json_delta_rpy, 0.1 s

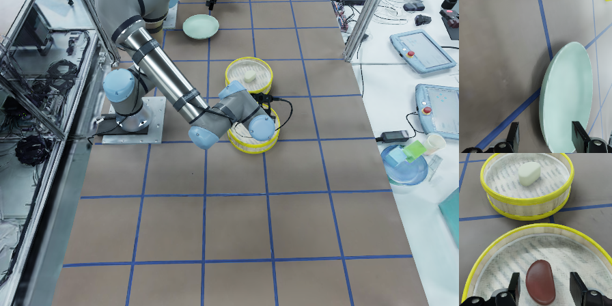R 510 -444 119, 3 68 -73, 100 -8 -4, 54. L 312 359 56, -27 -73 -63, -22 -59 78, 55. Camera 403 -1102 1009, 0 48 -87, 100 -2 -1

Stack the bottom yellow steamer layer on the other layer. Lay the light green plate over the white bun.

{"right": {"position": {"x": -0.3, "y": 16.2, "z": 0.8}, "rotation": {"roll": -2.4, "pitch": 2.3, "yaw": -5.7}}}
